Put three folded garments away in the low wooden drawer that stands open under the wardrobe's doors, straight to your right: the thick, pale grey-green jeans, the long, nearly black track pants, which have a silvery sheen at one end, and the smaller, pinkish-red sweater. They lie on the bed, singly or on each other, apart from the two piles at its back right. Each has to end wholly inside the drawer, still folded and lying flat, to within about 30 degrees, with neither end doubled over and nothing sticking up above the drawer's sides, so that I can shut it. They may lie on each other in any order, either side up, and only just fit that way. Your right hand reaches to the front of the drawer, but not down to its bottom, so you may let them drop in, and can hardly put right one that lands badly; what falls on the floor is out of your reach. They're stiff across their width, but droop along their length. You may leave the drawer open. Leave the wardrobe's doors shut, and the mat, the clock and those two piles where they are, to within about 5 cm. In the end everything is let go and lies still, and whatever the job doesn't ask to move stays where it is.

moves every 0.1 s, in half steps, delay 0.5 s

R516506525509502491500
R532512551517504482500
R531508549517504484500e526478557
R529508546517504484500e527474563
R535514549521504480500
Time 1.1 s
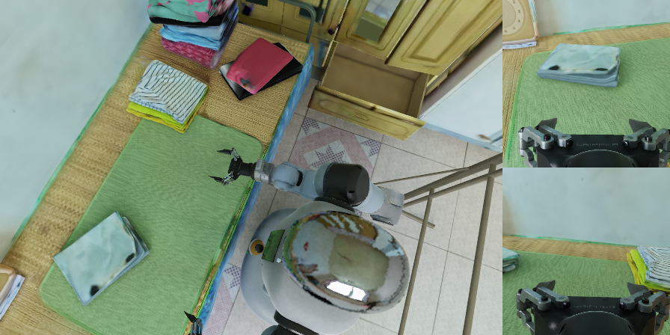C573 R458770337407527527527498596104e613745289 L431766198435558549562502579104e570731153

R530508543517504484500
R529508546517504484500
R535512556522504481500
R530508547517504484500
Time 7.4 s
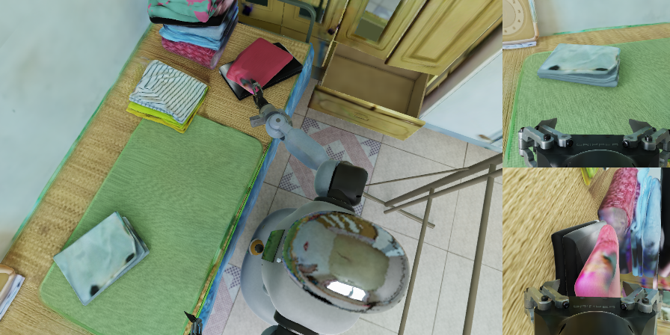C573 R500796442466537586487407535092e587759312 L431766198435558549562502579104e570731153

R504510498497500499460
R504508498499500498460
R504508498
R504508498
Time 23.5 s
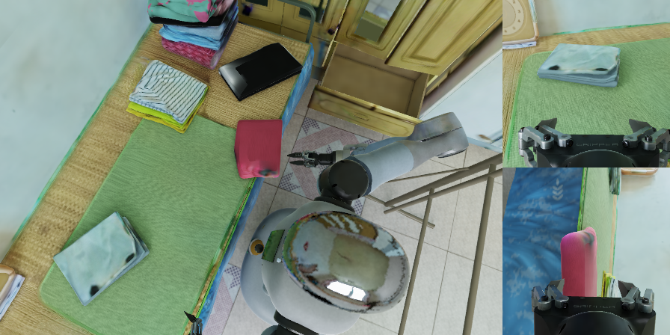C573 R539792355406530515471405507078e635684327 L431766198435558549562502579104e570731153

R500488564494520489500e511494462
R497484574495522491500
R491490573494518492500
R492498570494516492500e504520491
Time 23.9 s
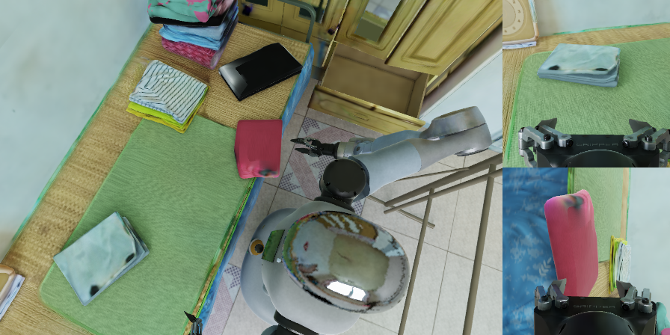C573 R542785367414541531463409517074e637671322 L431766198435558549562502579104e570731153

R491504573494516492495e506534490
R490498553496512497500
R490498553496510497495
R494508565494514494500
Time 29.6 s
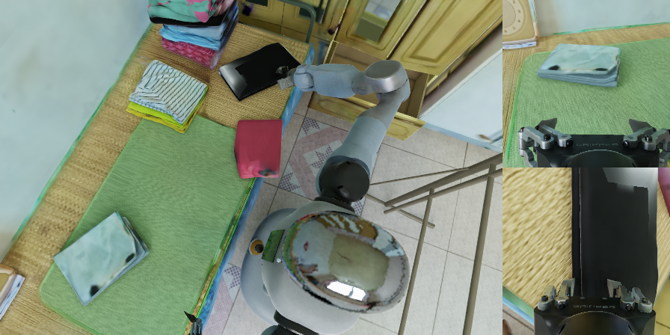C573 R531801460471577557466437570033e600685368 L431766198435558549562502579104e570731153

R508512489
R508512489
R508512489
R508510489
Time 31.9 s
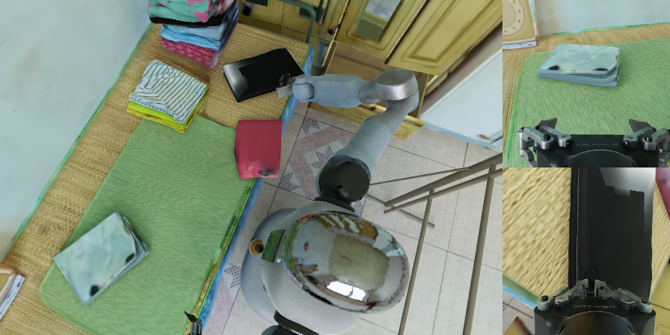C573 R535800447478575562476434571010e609688362 L431766198435558549562502579104e570731153

R509516457496506500491e501488502
R509516461495504498491
R511516460495504498491
R511516460495504498491
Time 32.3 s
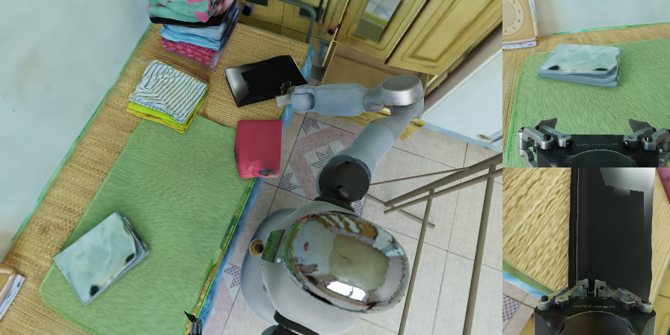C573 R536800438482575564481434572010e613690358 L431766198435558549562502579104e570731153

R512516464495504498491
R513516466495502498491
R513516466495502498491
R513516466495504498491e483472516
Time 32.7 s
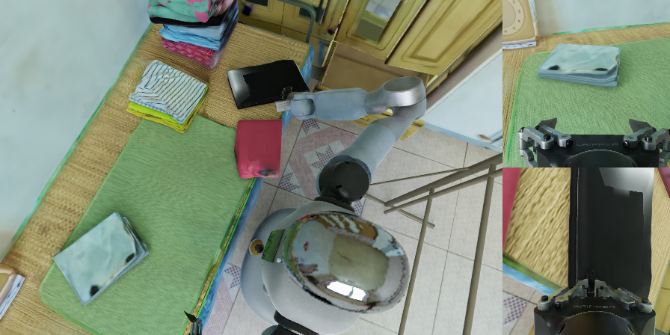C573 R536800433484574565484433573010e613688358 L431766198435558549562502579104e570731153

R513516468494504497491e482474517
R511516474494500497491
R511516478
R510516481
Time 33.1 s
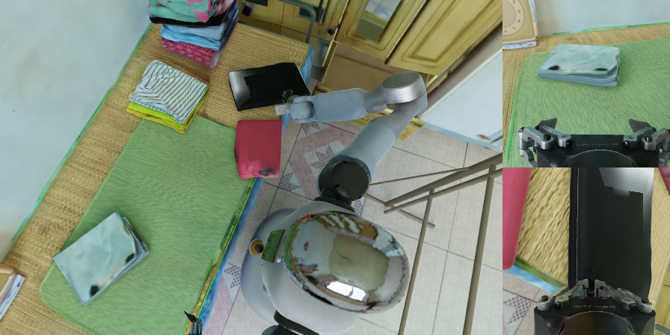C573 R537800430485574565486433573010e612685360 L431766198435558549562502579104e570731153

R510516481
R510516481
R510516481
R510516481
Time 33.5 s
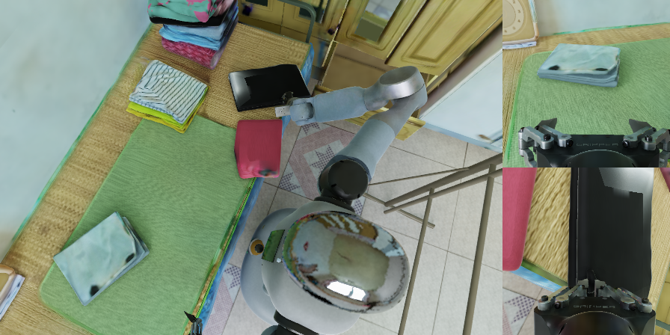C573 R537800429486574565487433573010e610682362 L431766198435558549562502579104e570731153

R510516481
R510516481
R510516481
R510516481
R510516481
R510516481
R510514481495500498521
R510512481495500498521
R528490463500494500537
R544462451509488500525e555464450
R558466451513484507531e562454437
R552470465519476515520
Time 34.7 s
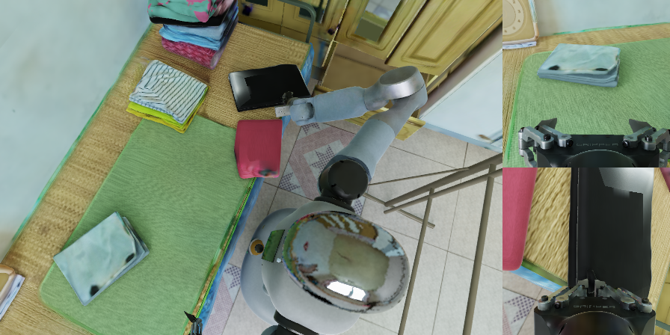C573 R537800428486574565487433573012e611681360 L431766198435558549562502579104e570731153

R568490479519478515523
R569506488517480516515
R565510499520480516518e535514452
R570512503520482516511e534528453
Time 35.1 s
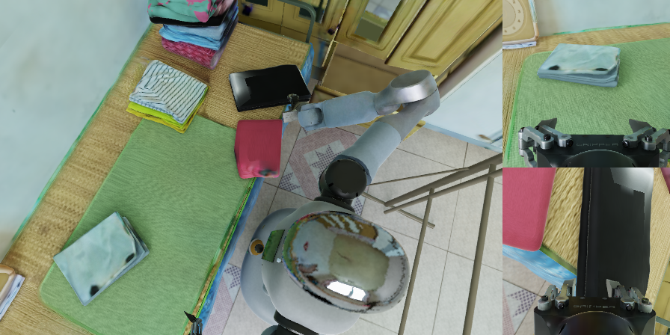C573 R543795421478571567482429568053e618678353 L431766198435558549562502579104e570731153

R546508505512492510507
R540506506511492508511
R529500503514486513509
R549510503511490508506
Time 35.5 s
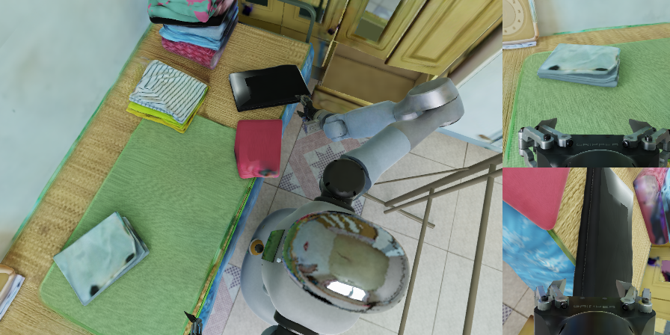C573 R554794418457556571482418554079e626674344 L431766198435558549562502579104e570731153

R530506505506494503500
R521502505507496505509
R517500502508494507509
R523504501507494505507
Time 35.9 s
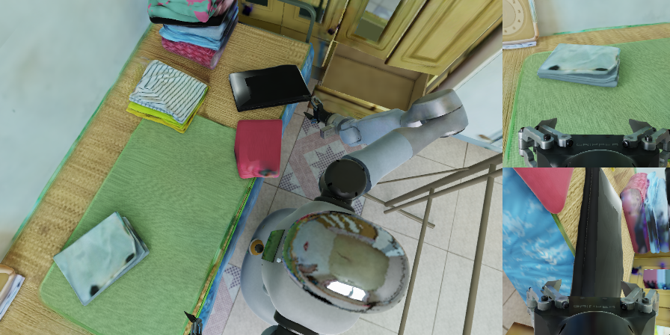C573 R561795418446545571485412544092e629678339 L431766198435558549562502579104e570731153

R522502502505494504500
R520502503505494504500
R520502503507496505500e506522486
R519502501506496503500e506522486
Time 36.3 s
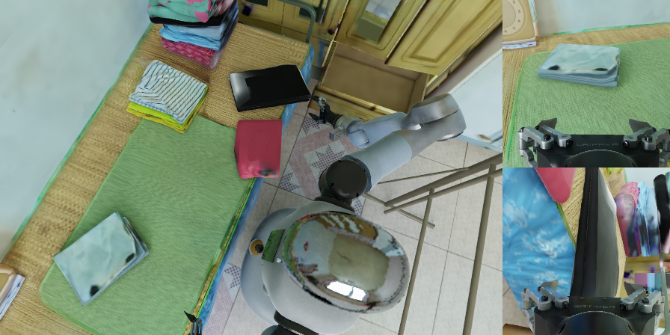C573 R566796419440539570487409539100e630682338 L431766198435558549562502579104e570731153

R512502501
R505498502
hold
hold
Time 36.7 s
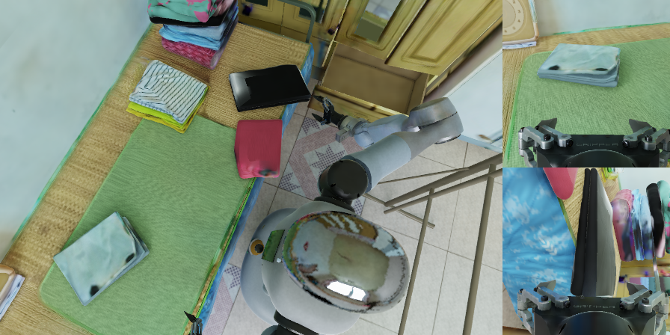C573 R569796419436533569489407535102e630685337 L431766198435558549562502579104e570731153

hold
R495516521514496506500
R489532542529490507500
R490544558534490509500
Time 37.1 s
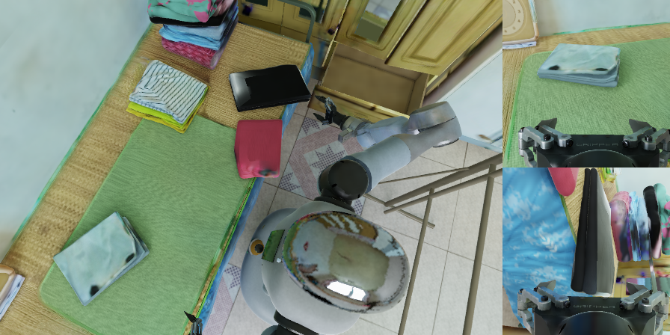C573 R570797419435532569489406534102e630691336 L431766198435558549562502579104e570731153

R491544564534490509500
R479532563526496506500
R469514564516500505500
R475502538509500504500
R478502530505500504493
R477504528504500503493
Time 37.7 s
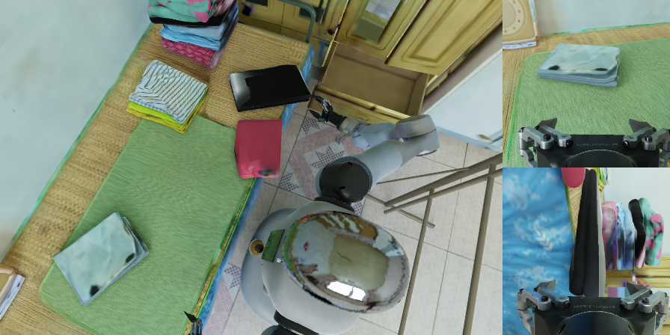C573 R566803428427512567494401512102e625709336 L431766198435558549562502579104e570731153

R470498532505500504494
R483500518
R487500514503502501495
R487502514503502501495
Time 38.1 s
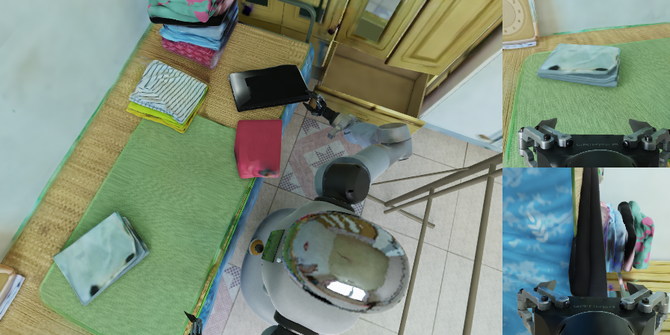C573 R561805437426505567497400504101e616723338 L431766198435558549562502579104e570731153

R483502514
R488502511
R490502510501500502500
R490500510
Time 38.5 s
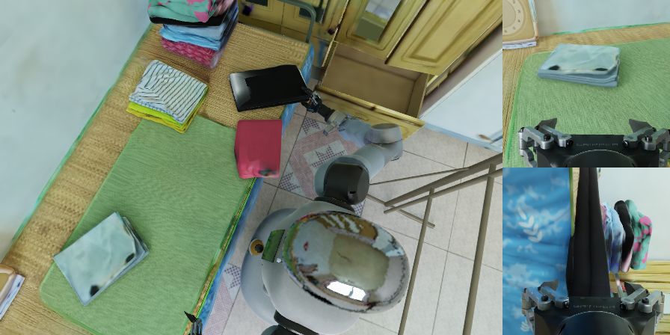C573 R556805441426501568499400501095e612727339 L431766198435558549562502579104e570731153

R490500510
R491502509501500502500
R494502506501498502460
R496500502500500500460
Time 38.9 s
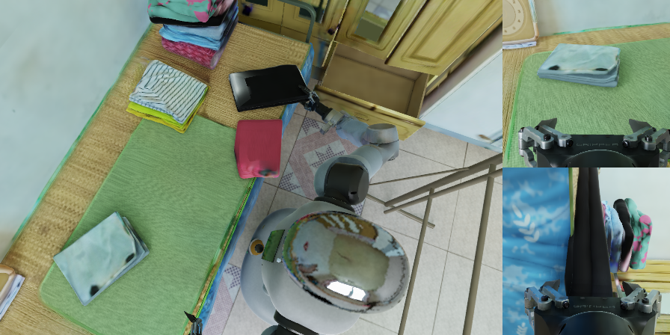C573 R553805444427500568500400500091e610729340 L431766198435558549562502579104e570731153

R501500502500500500460
R498498501500500500460
R499498503500500500460
R498498501500500500460
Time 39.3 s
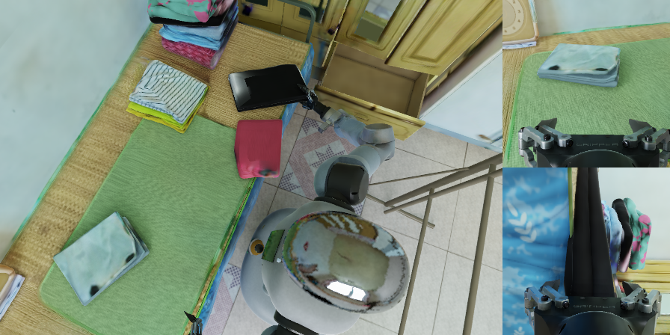C573 R551805445426498567502400500081e608731341 L431766198435558549562502579104e570731153

R499498503500500500460
hold
hold
hold
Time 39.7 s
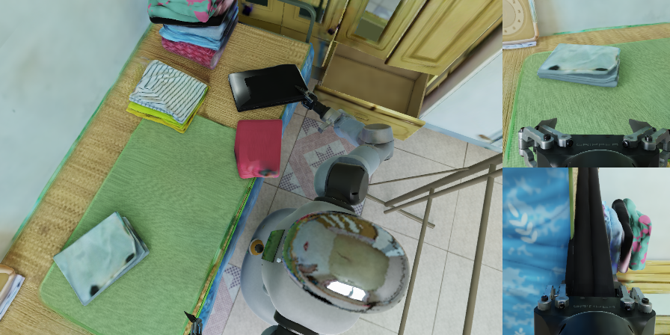C573 R552805445426499568502400500051e607731341 L431766198435558549562502579104e570731153

hold
R496470505503504485490
R491442509504510469490
R482420505503510464490
R470422495503506467490
R473426496503506467490
R478426501502508465490
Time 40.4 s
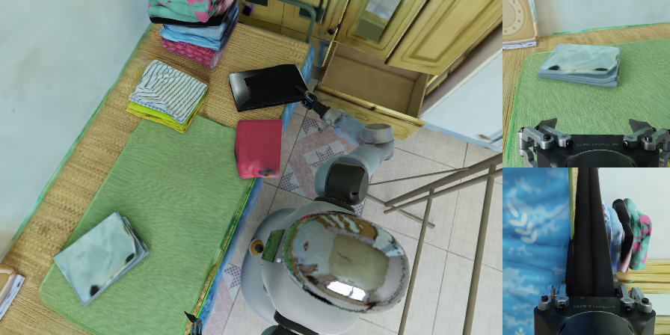C573 R552804446428502569496400499051e611725342 L431766198435558549562502579104e570731153

R475424500502508465490
R472422499503508464490
R470420503503508462490
R466418505501506463490
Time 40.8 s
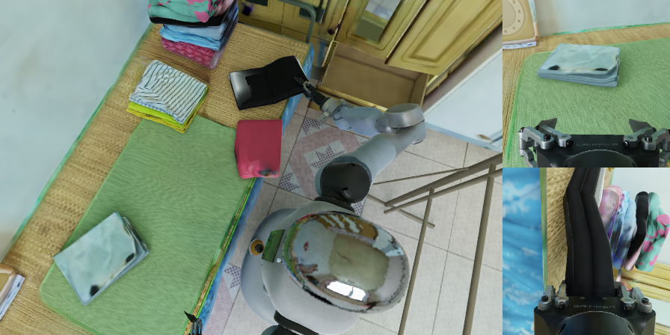C573 R550789449437519575469405498051e621700346 L431766198435558549562502579104e570731153

R458414507502504465490e511456483
R459412508503506464490e511476483
R457408514503506464490
R449404514502504465490
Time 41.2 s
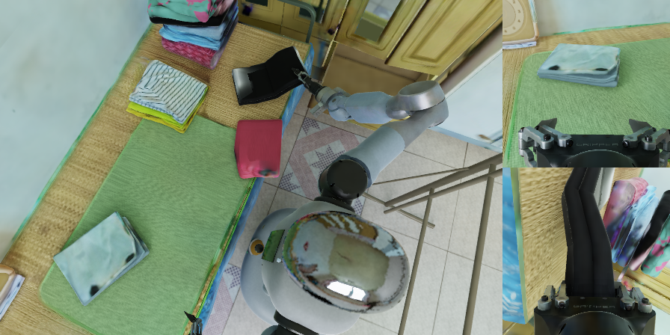C573 R547774451451535580443418501051e622679349 L431766198435558549562502579104e570731153

R447406515502504465490e484500520
R447408515502502465490e482522526
R464408522502504465490
R479408529503504464490
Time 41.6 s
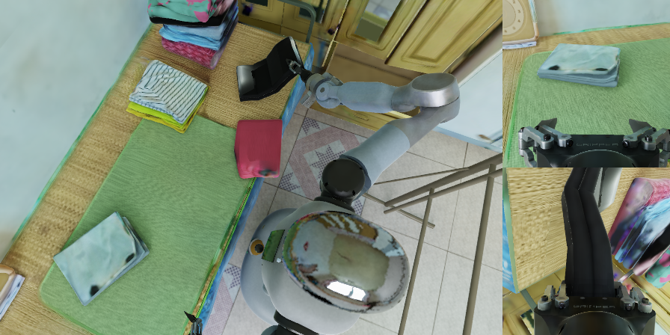C573 R540759452466547582422437504051e622671349 L431766198435558549562502579104e570731153

R523418540503506464490e484526520
R558428548502508465490e496532509
R573450547502510478490
R568468538503508489490
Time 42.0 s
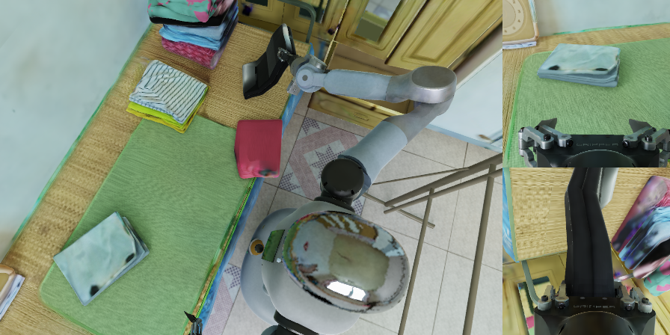C573 R531742454483556581408462507051e618671353 L431766198435558549562502579104e570731153

R576480532503506489490
R556484524503504494490e518524483
R556490524503504496490e519530481
R563494525501504497490
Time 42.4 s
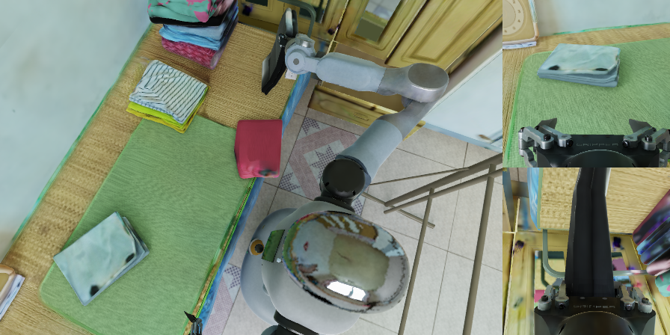C573 R538730461499558581402485510051e616674356 L431766198435558549562502579104e570731153

R580494530502506495490
R560492522503506496490
R559494521503504496490
R564496522503504496490
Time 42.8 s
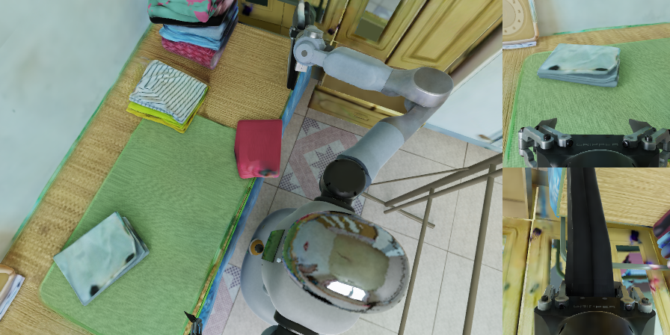C573 R549728466504558582401490512051e619676353 L431766198435558549562502579104e570731153

R584496525503506494490e519510476
R561498520502504495490e514514484
R560500518502506499490
R565500520502506499490
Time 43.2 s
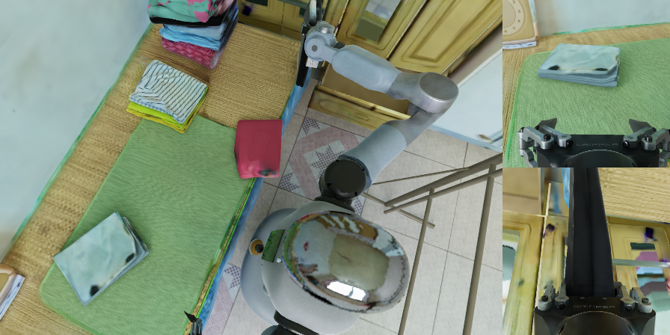C573 R560728470507558581401493514051e622677349 L431766198435558549562502579104e570731153

R585502523503508496490
R561500517503506496490
R562504514501508497490
R569506515501508497490
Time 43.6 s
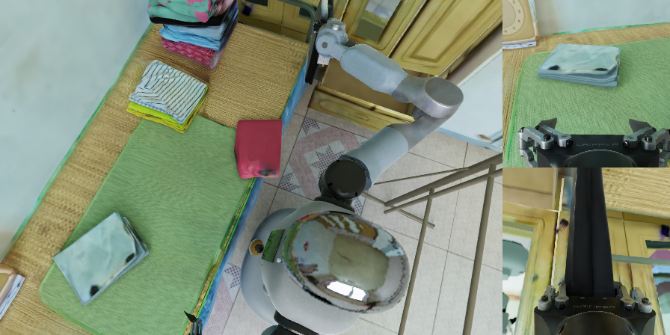C573 R572729473511557582401496516051e625678346 L431766198435558549562502579104e570731153

R586508517501510497490
R566506512501508497490
R563506512502508499490
R568510513502508499490
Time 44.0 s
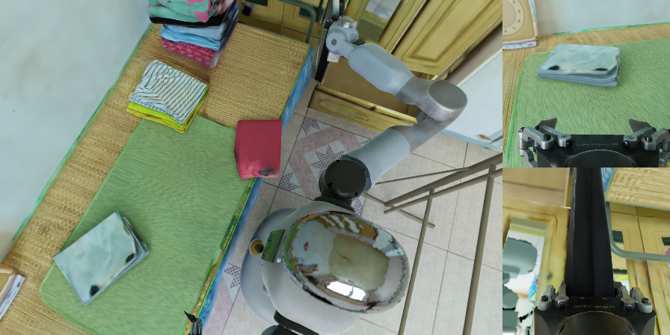C573 R584730476515556581402497520051e627678343 L431766198435558549562502579104e570731153

R583510515502510499490
R563506512502508499490
R553506510502508499490
R546510509502506499490
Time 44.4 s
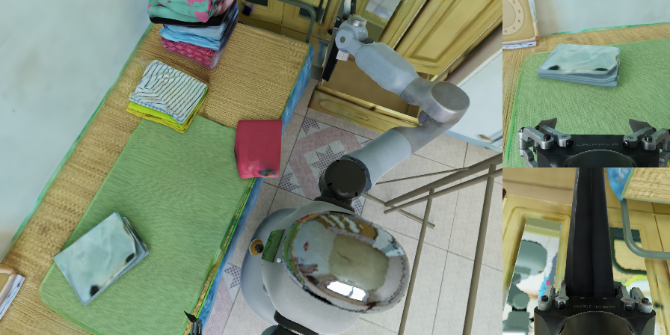C573 R595732479519557580403498524051e628678342 L431766198435558549562502579104e570731153

R543508509502506499490
R535506506e503512496
R531504506e503512496
R527504504503504501490
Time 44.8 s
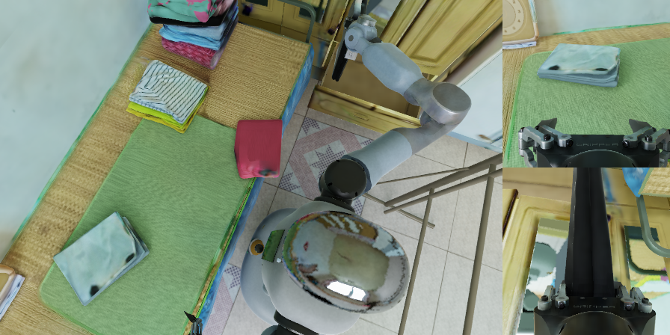C573 R607735481523557579404499529051e628678341 L431766198435558549562502579104e570731153

R524502503
R522500504
R523500506502504499490
R525500505
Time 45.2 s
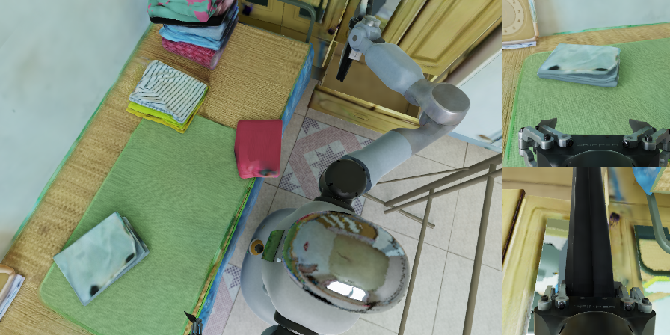C573 R613737482525557579405499531051e628679341 L431766198435558549562502579104e570731153

R518500504
R508498502
R506496503
R506494503
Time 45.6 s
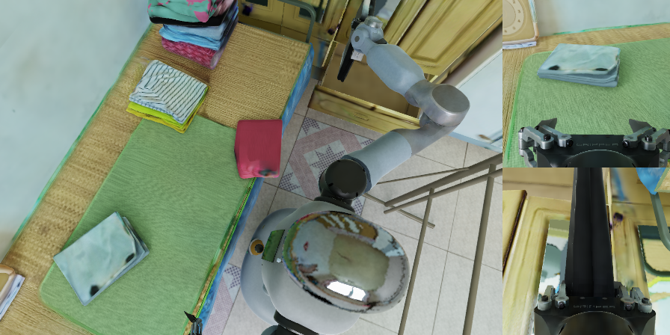C573 R616738482526556578405499532051e629679340 L431766198435558549562502579104e570731153

R505494502
R505494502
R504496503
R503498501
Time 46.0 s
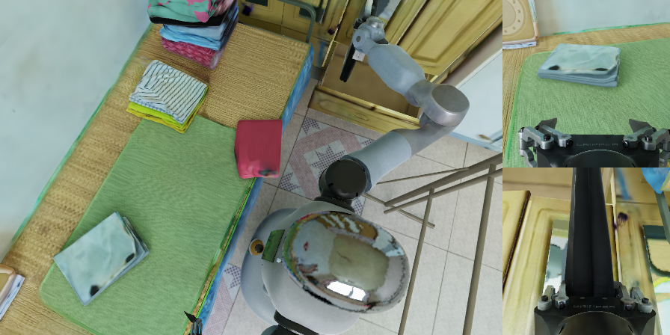C573 R618739482527556578406499533051e629679340 L431766198435558549562502579104e570731153

hold
hold
hold
hold
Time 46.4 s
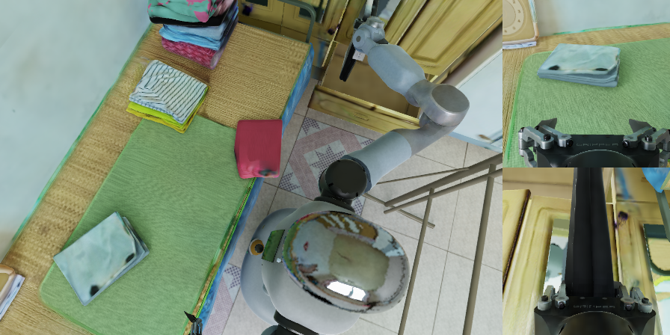C573 R618738482527556578406499534051e628680341 L431766198435558549562502579104e570731153

hold
R512526510
R521554518500502500490
R528566519
R515566510499502498490
R508570502498502496490
R499578498
R498576501
R500576500498500496490
R500576500
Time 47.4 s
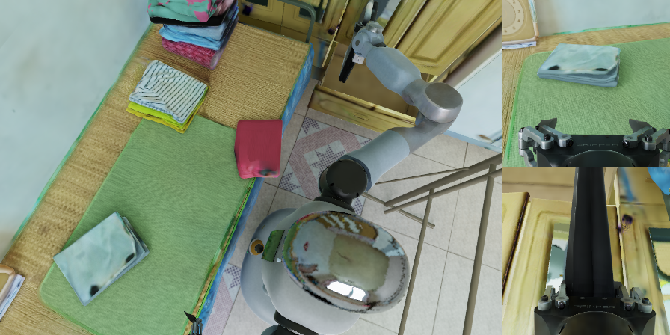C573 R622749486528555579406499535051e626682344 L431766198435558549562502579104e570731153

R497576499496500497490
R502576499
R503574501498502496490
R504574500
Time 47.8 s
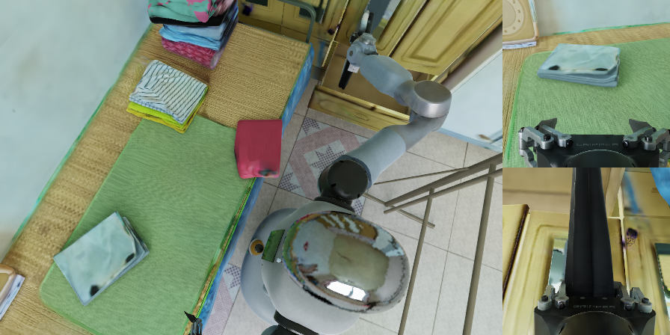C573 R622764486529555578406501535051e623685348 L431766198435558549562502579104e570731153

R500572500
R503572501500500496490
R512568496
R522564490497500495490
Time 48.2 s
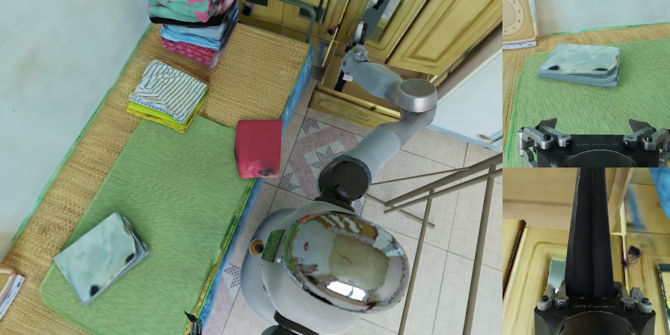C573 R622780485530556577406503535051e618690353 L431766198435558549562502579104e570731153

R527552490497502495490e482534505
R539544484497502495490
R549548469494500494490
R552542465494502494490
